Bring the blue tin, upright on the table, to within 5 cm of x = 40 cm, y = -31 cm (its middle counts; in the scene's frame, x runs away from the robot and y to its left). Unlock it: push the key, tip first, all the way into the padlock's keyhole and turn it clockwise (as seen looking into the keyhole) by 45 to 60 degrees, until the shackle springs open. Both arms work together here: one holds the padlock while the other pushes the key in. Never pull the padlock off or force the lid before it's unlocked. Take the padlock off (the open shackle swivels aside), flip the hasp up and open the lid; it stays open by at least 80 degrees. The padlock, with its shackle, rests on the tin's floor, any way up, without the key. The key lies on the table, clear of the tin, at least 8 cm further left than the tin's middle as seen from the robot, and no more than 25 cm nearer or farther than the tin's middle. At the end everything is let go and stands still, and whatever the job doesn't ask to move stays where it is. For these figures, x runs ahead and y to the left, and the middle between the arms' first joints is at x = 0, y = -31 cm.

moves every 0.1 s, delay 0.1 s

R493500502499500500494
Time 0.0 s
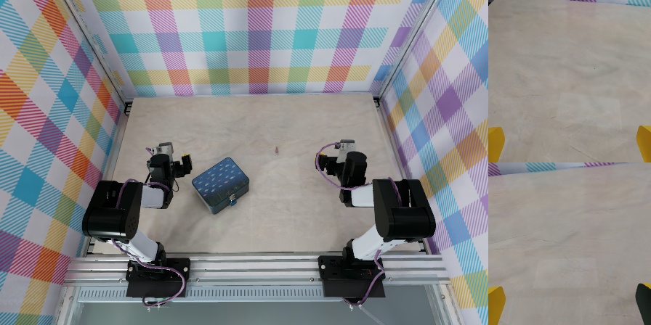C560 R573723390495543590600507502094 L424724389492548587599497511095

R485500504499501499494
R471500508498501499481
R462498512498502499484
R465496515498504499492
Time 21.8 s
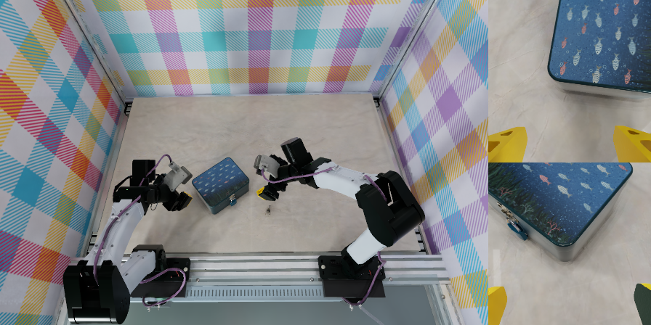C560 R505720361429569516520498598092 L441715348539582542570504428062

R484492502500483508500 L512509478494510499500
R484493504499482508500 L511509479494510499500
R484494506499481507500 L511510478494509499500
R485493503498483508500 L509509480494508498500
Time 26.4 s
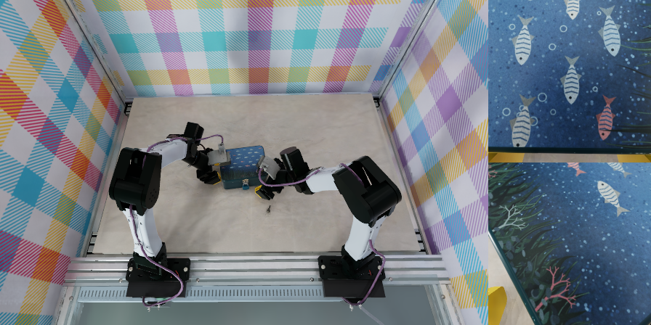C560 R508736371434567534546500589092 L468734378550586505511500401062

R509489505502514503500 L527497521499515495500
R508489504503513503500 L526498516499514494500
R506489504503511503500 L524498512498513494500
R504489503503509503500 L522498509498511495500
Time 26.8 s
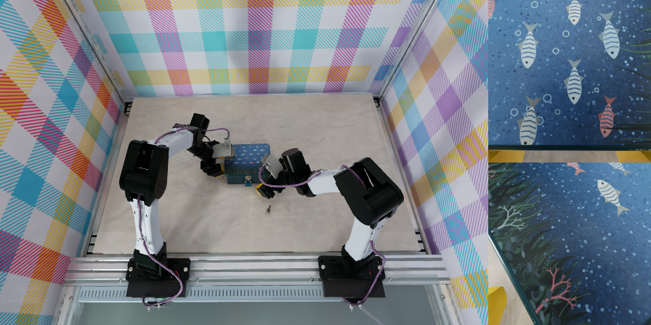C560 R511737373439567541556500583092 L472733385551586500499501400062

R503488503503508503500 L520499507497509495500
R503488502503507503500 L519500505497508495500
R502488501504506503500 L518501502497507495500
R502488501504506503500 L518501501497507496500
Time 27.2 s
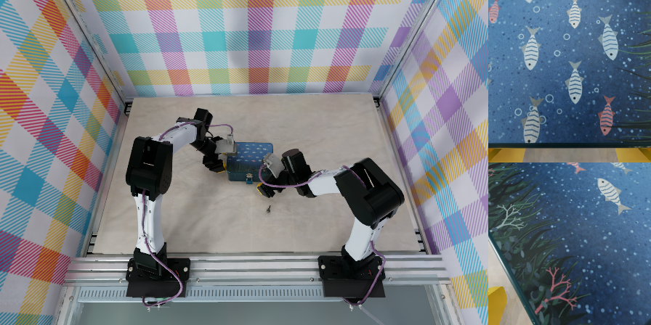C560 R512737374441568544561500580092 L474733388551586498494501400062

R502488502504506503500 L518502502497507496500
R503488502504506503500 L518502503496507496500
R501488501504505503500 L516503500496506496500
R500488501504504503500 L515503498496505496500
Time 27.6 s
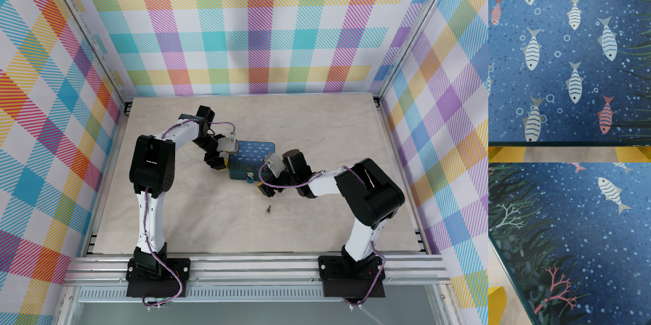C560 R513737374443568546563500577092 L475733390551586496490502401062

R500487500504503503500 L513503496496504496500
R500488500504503503500 L513503496496503496500
R499488500504503503500 L513503496496503496500
R499488501504502503500 L512504496496503496500
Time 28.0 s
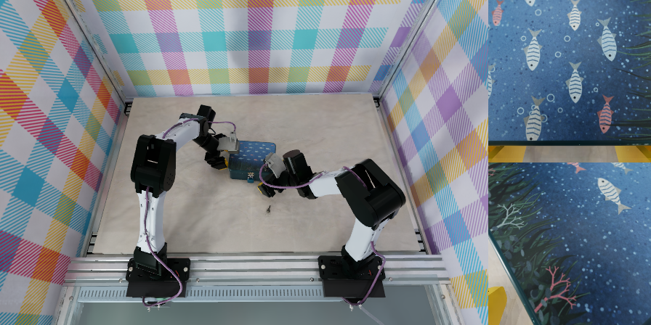C560 R514737373443568547565501576092 L476732390552585495488501401062

R497489503504501502500 L509504497497502497500
R494490503504500502500 L506503497498501498500
R493491504504499502500 L504501497
R493492503504498502500 L504500498
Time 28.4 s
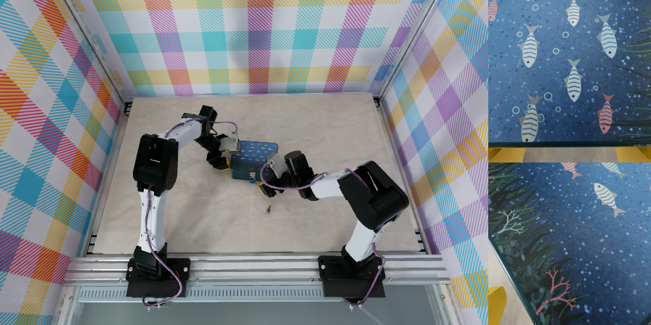C560 R514736374445567549567500574092 L478733390554584493488500401062

R494492503503498502500 L504500498
R494492502503498502500 L504500498
R494493502503498502500 L503500498
R494494502503498502500 L503500498
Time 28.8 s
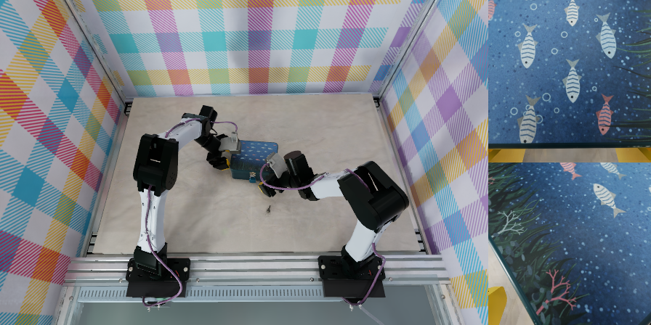C560 R514735374445567550567500574092 L478733390554584493488500401062

R494494501502497502500 L503499498
R494494501502497502500 L503500498
R496494501502497502500 L500498498
R499494500502497502500 L497497499
R504493499502498502500 L489493499
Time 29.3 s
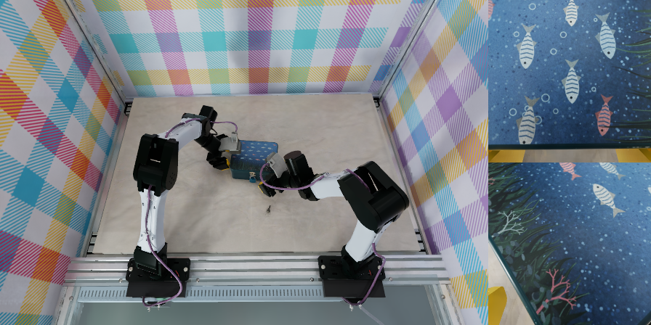C560 R514735374445567551567499574092 L478733390554584493488499401062

R508493497502498502500 L481489499499498499500
R512492489503503502500 L474484497500493498500
R517494481502508501500 L468478496502487497500
R520498470501516500500 L463473494504480497500
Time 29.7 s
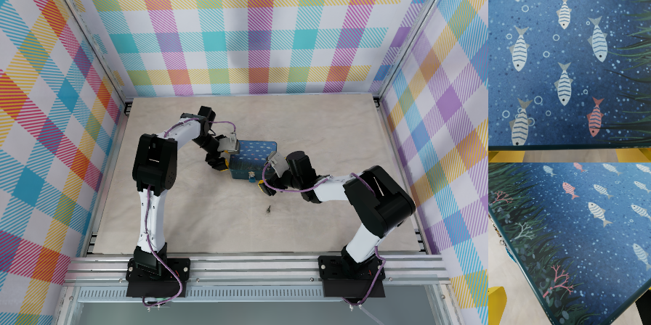C560 R514729373441560554566498575092 L477733387556582489487496401062

R521502465500524498500 L460466500508474498500
R519511472498531497487 L459465507510470498500
R519517483497536496487 L461470509511469498500
R518523496497540496480 L464479506510468499491
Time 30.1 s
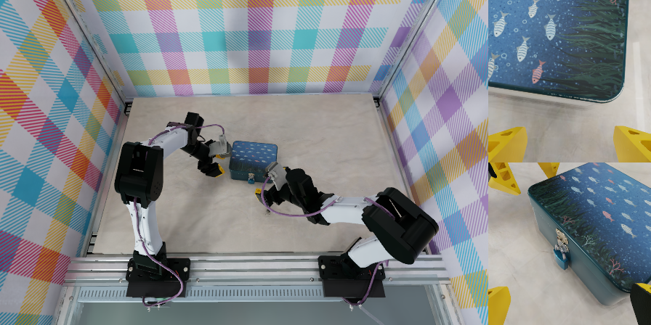C560 R508721359441549565573498568080 L470725378562579500507494400062

R518526502498542495486 L466485504509467499491
R517528506499544494480 L466486504510466499491
R515524509501544494486 L465486506511465500494
R513518513504544495487 L463486508512464501492
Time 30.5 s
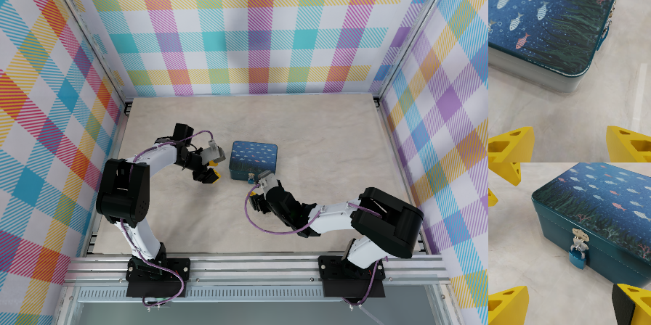C560 R501721355457546578588503547054 L467723370564576513529491405049

R516522513504544493493 L462486510512463501494
R521529514503542490500 L462487511512463501492
R525532513503538487500 L462488513511465502494
R530531512503533485500 L464488516511468503500
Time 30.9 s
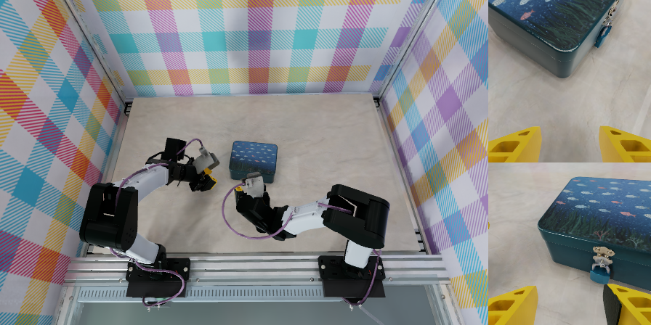C560 R491721358477540589597512520047 L463722364561574528550491414039

R533530511503529483500 L466488517511470503495
R535529509502524482500 L467490516511473503495
R534528507502521481500 L468491515511475504500
R534527506502519480500 L469490516511476504500
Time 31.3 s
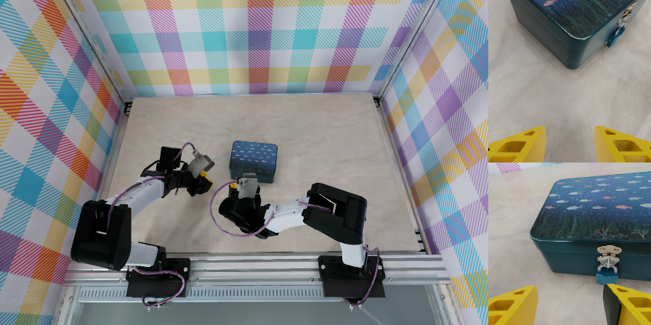C560 R489723360491539592599515504047 L460721362557573537563490423034

R533526505501517480500 L471490517511478504500
R534525505501516479500 L471489516511479504500
R534525505501515479500 L472490515511479504500
R535524504501513478500 L474490516511481504500
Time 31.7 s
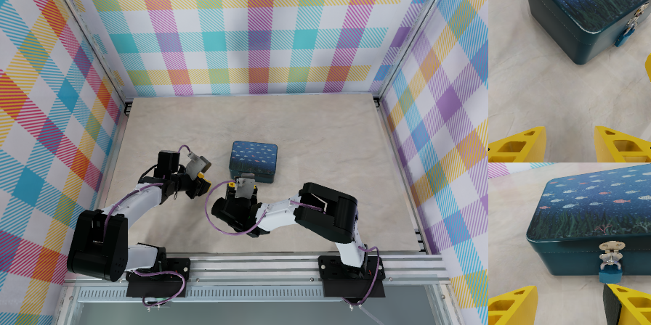C560 R488724361497539592598517496047 L458721361554573542569490429034

R536523503501511478500 L476491517511483505500
R537521502501509478500 L477490519511485505500
R536520502501509478500 L477491519512486505500
R536520503501509478500 L477491519512487505500
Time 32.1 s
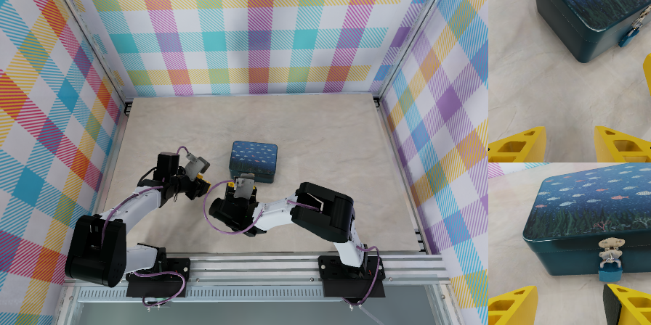C560 R488725361499539592598517494047 L458721361553573544572490431034

R536520503501508478500 L477490518512487505500
R533518502501507479500 L480490518511489505500
R529511502501506482500 L483492517509491505500
R524507501500505485500 L486496514506492504500
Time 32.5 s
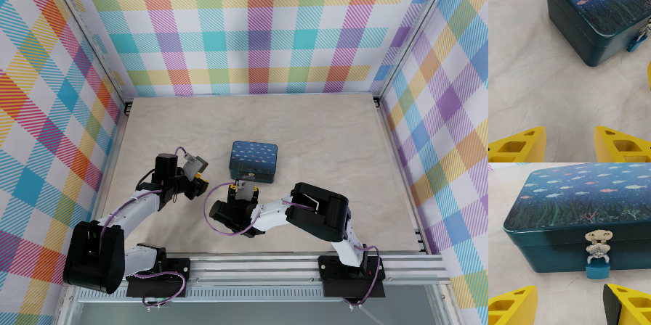C560 R491729361505538592599510491047 L456719362550570551575495434034

R519505501500503488500 L490499509503495503500
R515504500499502490500 L494501504501497502500
R510504499498501493500 L497501501
R506504498498500495500
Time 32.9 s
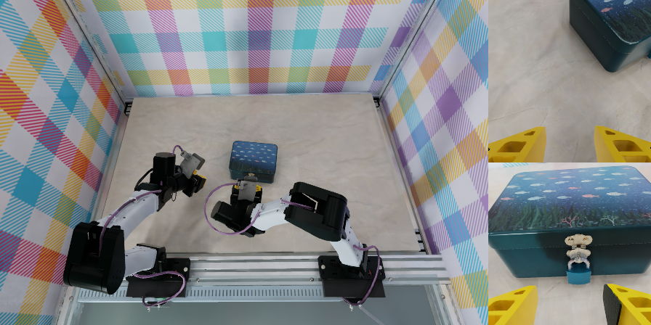C560 R496729361511536593599501487047 L453718365544570557579500438034

R503503499499500497500
hold
hold
hold
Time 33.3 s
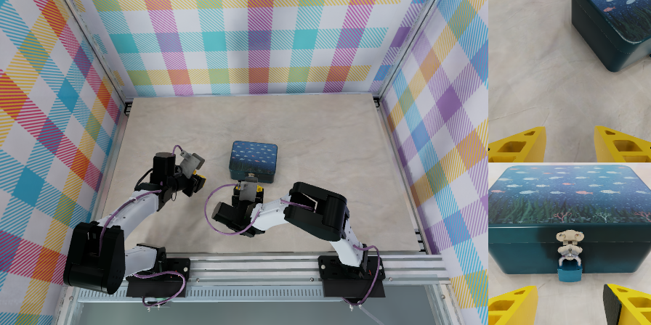C560 R497730361513536592599498487047 L453718366544570557579500439034

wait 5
R500503503
R500507506
R501513511500500500495
R500515513500499501495
R499514512
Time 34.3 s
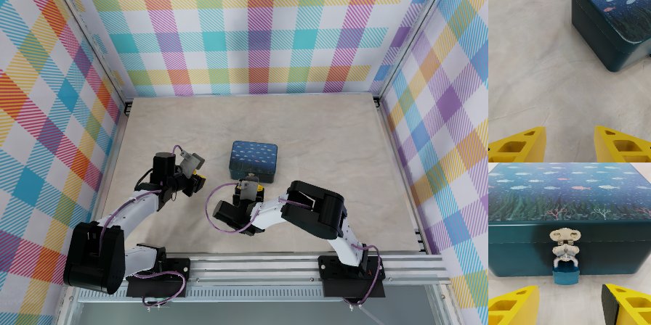C560 R498733364515536592599497485043 L453718366544570557579500439034

R498512510
R498512508499497501500
R499512506498497500500
R499511504498496500500
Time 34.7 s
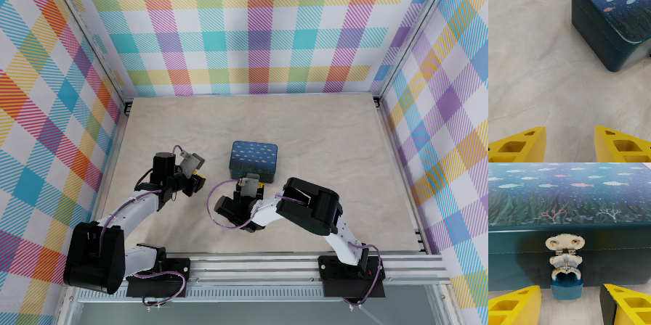C560 R498736368516534593599498484043 L453718366544570557579500439034

R499509504497496500500
R499508504497496500500
R499508505498497500500
R498508504498497500500
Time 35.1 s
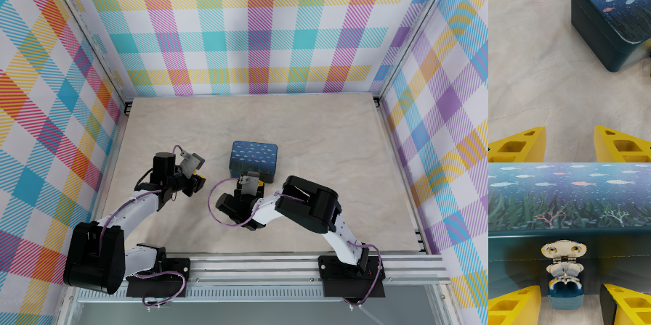C560 R499736370516535592599498484043 L453718365544570557579500438034

R498508503498496500500
R497506502498496501500
R497505501498497501500
R498505499498497501500
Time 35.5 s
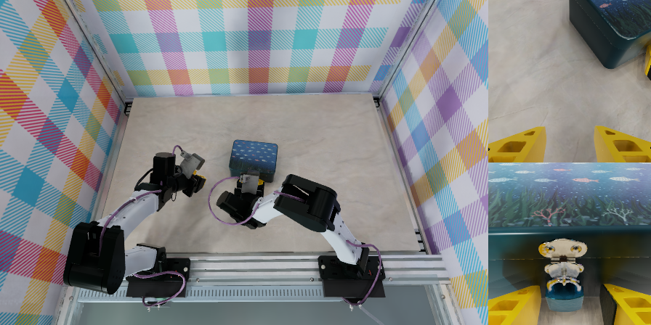C560 R499737371515535593599498484043 L453719365544570556579500438034

R498506498498497501500
R498505498498497501500
R498505498498497501500
R499505498498497500500
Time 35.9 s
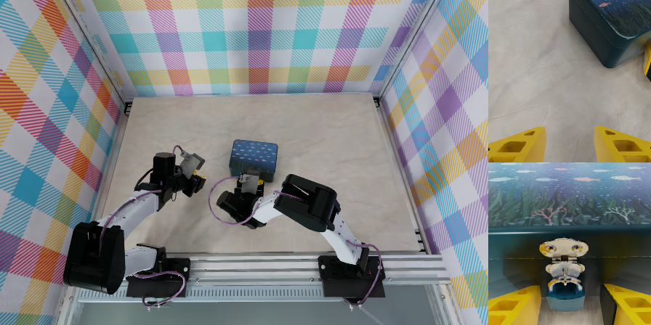C560 R498738371514535592599499485043 L453719365544570556579500438034

R499504499
R499502500
hold
hold
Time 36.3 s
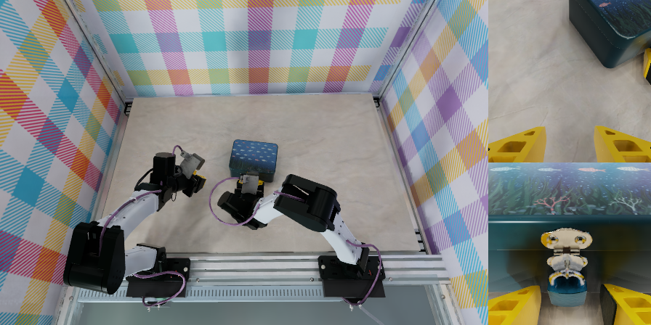C560 R498738371512536592599499487043 L453719365544570556579500438034

hold
hold
R501500499500500500487
R501500499500501500487
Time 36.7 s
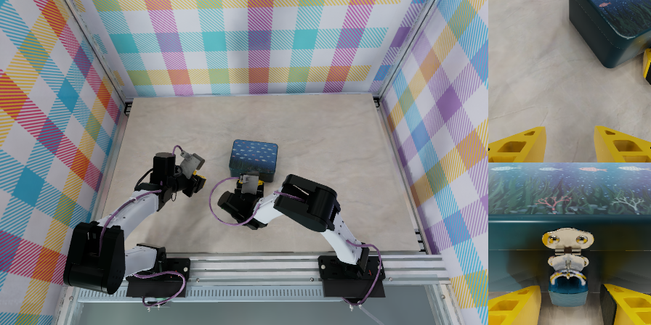C560 R498739371512537592599498487037 L453719365544570556579500438034

R501500500500501500494
hold
hold
hold
R500499500500500500479
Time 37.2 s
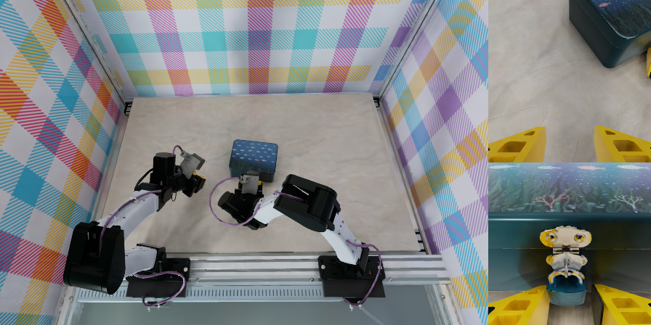C560 R498739371512537592599498487030 L453719365544570556579500438034

R500499500500500500479
R500499500500500500486
R500499500500500500486
R500499500500500500486
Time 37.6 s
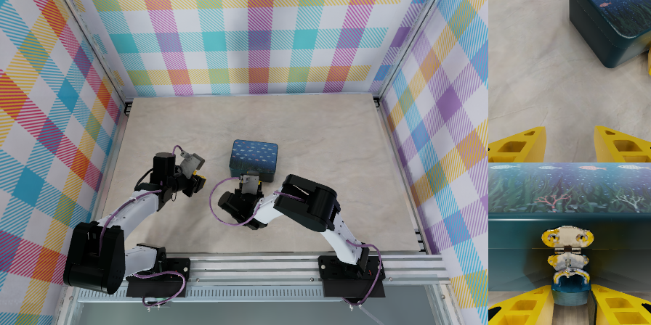C560 R498739371512537592599498487024 L453719365544570556579500438034

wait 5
R500499500499500500490
R500498500497500500490
R499496499491500501490
R499494499485500502490
R499492497479500504490
R499491496475500505490
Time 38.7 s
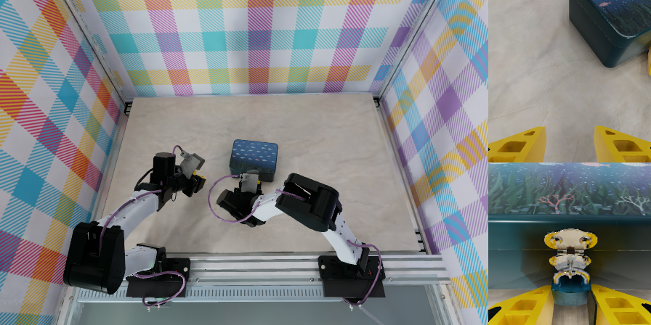C560 R498739371514546588599496487024 L453719365544570556579500438034

R499490494474500506490
R498488493473500506490
R497487492473500506490
R496486491474500507490
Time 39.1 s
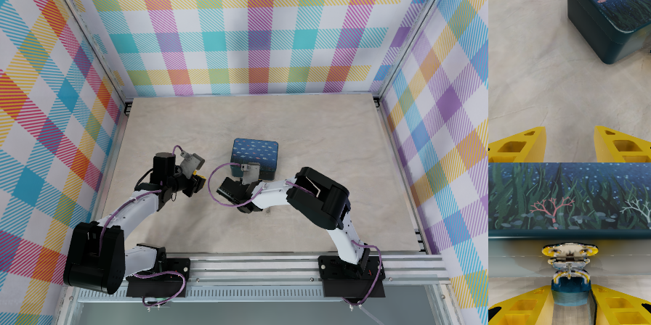C560 R499738370513568572599495487024 L453719365544570556579500438034

R496486490474499507490
R497485489474499507490
R496483490473499507490
R495482490473499507490
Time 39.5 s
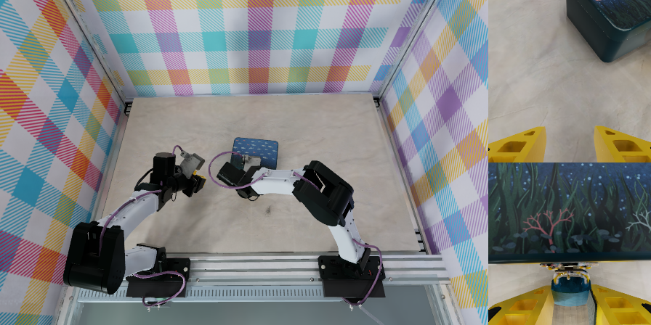C560 R499737369511585552599496486024 L453719365544570556579500438034

R495483490473499507490 L502500499
R496488488473498506490 L504499498
R497494486472497504490 L517498491502497499500
R498499485472496503490 L529497485503495499500
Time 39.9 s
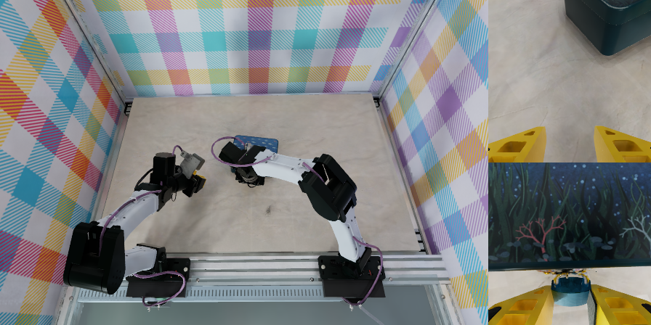C560 R498731370505594534599500484024 L453719365544570556579499439034

R499501485477495502490 L527494487504494499500
R499499486480495502490 L525487494507490498500
R498497487481495502490 L526484497509487498500
R496496489480496503490 L532485493509486497500
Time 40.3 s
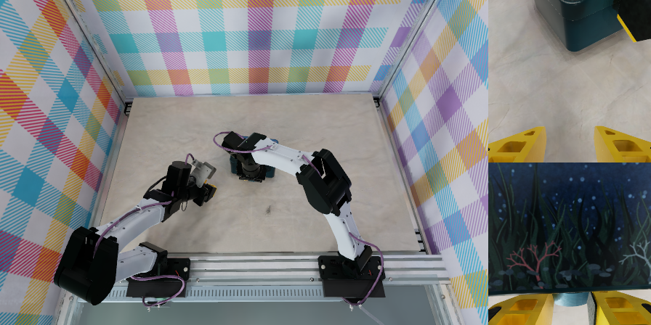C560 R498731368504599514599499484024 L463720357544571554579499438034

R497497490485496503490 L522485499508487497500
R498497489485496502490 L518484502509485496500
R499497489485496502490 L522483500510484496500
R497496491484496503490 L533482494510485496500
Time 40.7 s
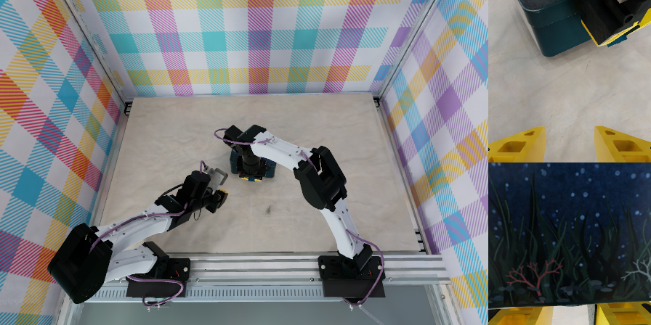C560 R498730368503600501599498484024 L473720351541570558581500442034

R498497491487496503490 L525484499509487496500
R499498491490497502490 L524483505509485495500
R499498490492497502490 L531478506511484493500
R497498491493497502490 L542477501511486492500
